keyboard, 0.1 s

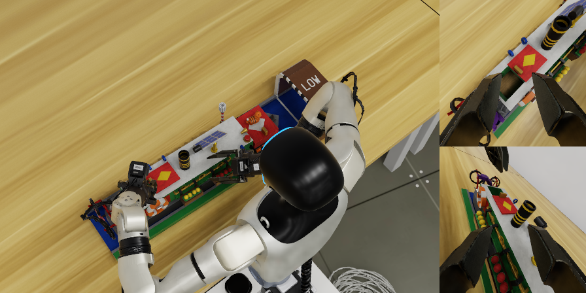R -17 1407 689, -97 26 4, -9 -46 88, 44. L -170 1381 642, 13 70 70, 98 0 -17, 35. Camera 1554, 0 88 47, 100 0 0

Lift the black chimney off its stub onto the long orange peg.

R> a3 f2 s1 k2 e3 j1
